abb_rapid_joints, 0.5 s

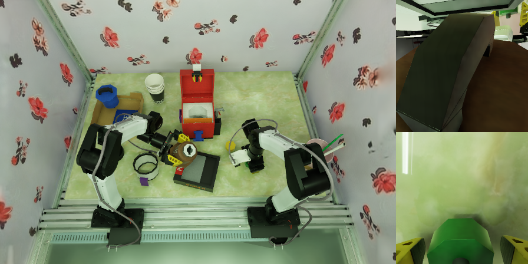R joints 15 89 46 -46 1 -88, 228 -242 24, 0 -1 -100, 97 25 0, 64. L joints -21 107 64 -58 79 -77, 218 40 152, -39 -90 -19, 91 -41 3, 78. Camera -158 -15 985, 49 0 -87, -1 -100 -1
T_ROB_R: MoveAbsJ [15.3,89.4,45.5,-46.0,0.5,-88.4], vmax, fine, tool0;
T_ROB_R: g_MoveTo 63.7;
T_ROB_L: MoveAbsJ [-21.2,107.5,64.4,-57.6,78.8,-76.8], vmax, fine, tool0;
T_ROB_L: g_MoveTo 77.8;

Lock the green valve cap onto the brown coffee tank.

T_ROB_R: MoveAbsJ [15.2,89.7,45.8,-46.4,0.4,-88.5], vmax, fine, tool0;
T_ROB_R: g_MoveTo 21.1;
T_ROB_L: g_MoveTo 36.3;
